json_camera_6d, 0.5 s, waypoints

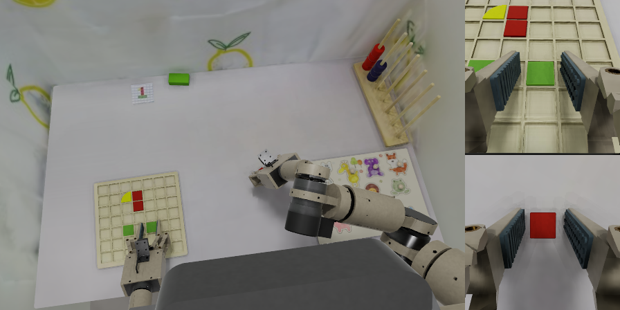R 77 41 915, -20 4 98, 80 -56 19, 35. L -204 180 869, -12 -50 86, 99 -15 5, 36. Camera 904, 0 -32 -95
{"right": {"position": [0.077, 0.041, 0.915], "rotation": [-0.560, -0.824, -0.083, 0.803, -0.565, 0.191], "gripper": 0.035}, "left": {"position": [-0.204, 0.180, 0.869], "rotation": [-0.104, -0.855, -0.509, 0.987, -0.150, 0.050], "gripper": 0.036}}

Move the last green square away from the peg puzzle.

{"right": {"position": [0.076, 0.034, 0.896], "rotation": [-0.560, -0.825, -0.084, 0.803, -0.564, 0.193], "gripper": 0.036}, "left": {"position": [-0.204, 0.180, 0.869], "rotation": [-0.105, -0.855, -0.509, 0.987, -0.150, 0.049], "gripper": 0.036}}
